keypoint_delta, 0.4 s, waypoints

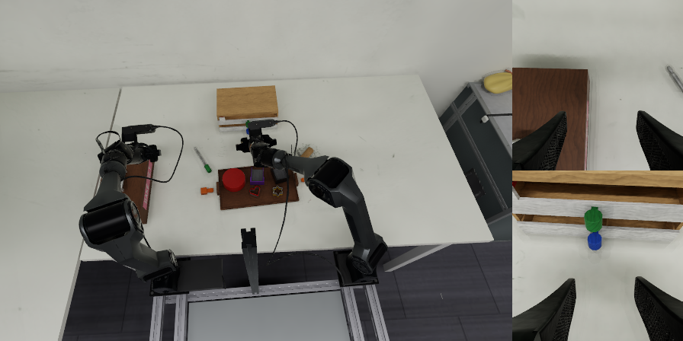R -20 883 628, -12 67 73, 99 0 16, 52. L -391 816 525, -4 84 54, 100 -1 9, 63. Camera 954, -1 87 49, 100 1 0

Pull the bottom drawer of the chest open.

R470515537519492515512494501 L561497564502499505487498500
